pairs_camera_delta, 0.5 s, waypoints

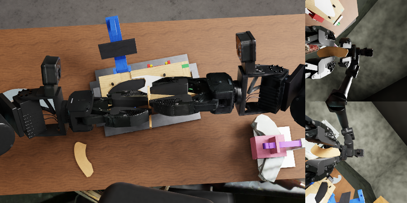R 3 -10 781, -100 6 -2, -5 -55 83, 35. L -14 11 800, 100 -6 1, 4 53 -85, 29. Camera 1266, 0 -20 -98

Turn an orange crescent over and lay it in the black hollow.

R: position x=+35 y=-6 z=-14 rotation rx=-0.2 ry=-0.1 rz=-0.1 grip=+14 | L: position x=+0 y=+0 z=+0 grip=-8
